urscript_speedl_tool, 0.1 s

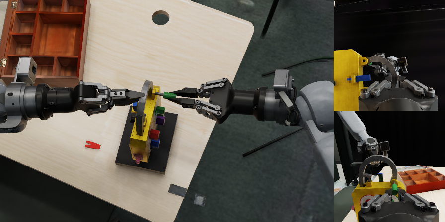R 13 824 378, -95 23 20, 21 5 98, 13. L -52 759 349, 100 -2 5, -2 -100 -5, 13. Camera 1015, 0 92 39, 100 0 0

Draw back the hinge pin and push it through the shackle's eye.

speedl(in_tool([0.003, 0.000, 0.013, 0.00, 0.00, 0.00]), a=5) # right
rq_move(255) # right
speedl(in_tool([0.000, 0.000, 0.000, 0.00, 0.00, 0.00]), a=5) # left
rq_move(255) # left
